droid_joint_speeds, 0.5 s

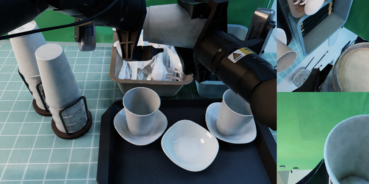R joints 41 83 -52 35 -28 59, 383 -48 301, 90 42 -8, -7 -3 -100, 78. L joints -33 91 -87 -20 34 -95, 385 6 304, 58 -60 -55, 69 0 72, 95. Camera 13 39 526, 67 -1 -74, 0 -100 2

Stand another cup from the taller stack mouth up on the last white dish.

[0.00, -0.07, 0.24, -0.13, 0.01, -0.51, 0.24, 0.13, -0.41, 0.08, -0.03, 0.34, 0.03, 0.04]
